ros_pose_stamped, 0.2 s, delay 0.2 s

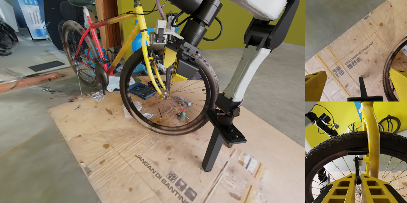R 174 -73 582, 51 85 11, 82 -44 -37, 7. L 281 497 652, 45 -4 -89, -1 -100 3, 94. Camera 402 880 804, -14 -82 -55, -99 17 0
right_pose: {position: {x: 0.1736, y: -0.0731, z: 0.5824}, orientation: {x: -0.632, y: -0.213, z: -0.565, w: 0.485}}
right_gripper: {position: 0.0066}
left_pose: {position: {x: 0.2808, y: 0.4975, z: 0.6516}, orientation: {x: 0.973, y: -0.003, z: 0.230, w: 0.018}}
left_gripper: {position: 0.0944}

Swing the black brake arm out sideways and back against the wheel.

right_pose: {position: {x: 0.2152, y: -0.0468, z: 0.6505}, orientation: {x: -0.680, y: -0.254, z: -0.500, w: 0.472}}
right_gripper: {position: 0.0034}
